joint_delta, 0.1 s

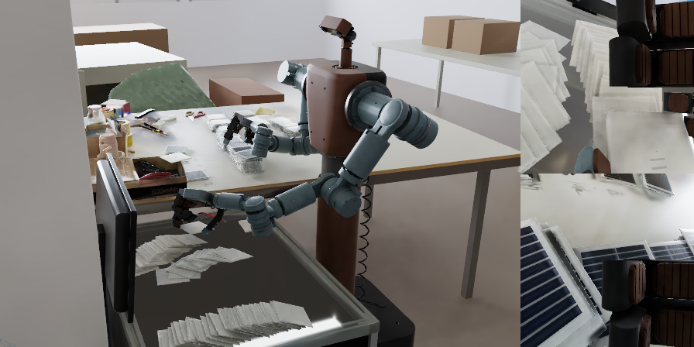R joints 109 -119 60 77 -109 -132 -81, 280 -425 156, 56 -2 -83, 47 83 29, 145, tips -79 -43 124, -125 -204 91, -100 -217 86, -14 -81 62, 5 -92 52. L joints -121 -97 -105 45 -72 -62 -45, 583 125 52, 34 31 -89, 75 -66 5, 78, tips -70 66 112, -97 172 112, -61 156 114, -12 83 61, 8 92 53. Camera 942 1738 838, -32 -88 -34, -94 34 0

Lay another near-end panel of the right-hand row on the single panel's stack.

R500500500500500500500499m500500500l500500500 L504501505510501490493495t500500500i500500500m500500500r500500500l500500500
